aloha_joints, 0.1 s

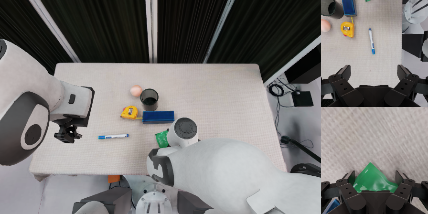R joints 42 14 -8 -159 22 174 90, 333 -71 15, 2 1 -100, -84 55 -1, 75. L joints -1 -41 0 -153 -1 113 45, 332 242 323, 1 -1 -100, -100 1 -1, 85. Camera 198 1 840, 36 0 -93, 6 -100 2
[-0.011, -0.719, -0.004, -2.669, -0.012, 1.964, 0.787, 1.00, 0.728, 0.247, -0.147, -2.768, 0.375, 3.028, 1.576, 0.88]

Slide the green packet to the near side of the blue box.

[-0.011, -0.719, -0.004, -2.669, -0.012, 1.964, 0.787, 1.00, 0.854, 0.280, -0.226, -2.722, 0.388, 2.984, 1.677, 0.88]
